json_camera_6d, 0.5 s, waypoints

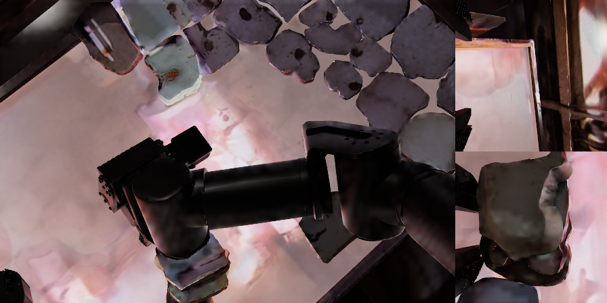R -161 115 1165, -13 37 92, 59 78 -22, 44. L -378 197 995, -43 -50 76, 85 -51 15, 82. Camera 1157, 0 -30 -95
{"right": {"position": [-0.161, 0.115, 1.165], "rotation": [0.796, -0.515, 0.318, 0.591, 0.775, -0.224], "gripper": 0.044}, "left": {"position": [-0.378, 0.197, 0.995], "rotation": [-0.307, -0.707, -0.638, 0.849, -0.506, 0.151], "gripper": 0.082}}

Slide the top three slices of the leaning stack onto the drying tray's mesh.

{"right": {"position": [-0.126, 0.085, 1.175], "rotation": [0.717, -0.609, 0.338, 0.684, 0.707, -0.180], "gripper": 0.044}, "left": {"position": [-0.378, 0.197, 0.995], "rotation": [-0.307, -0.707, -0.638, 0.849, -0.506, 0.151], "gripper": 0.082}}
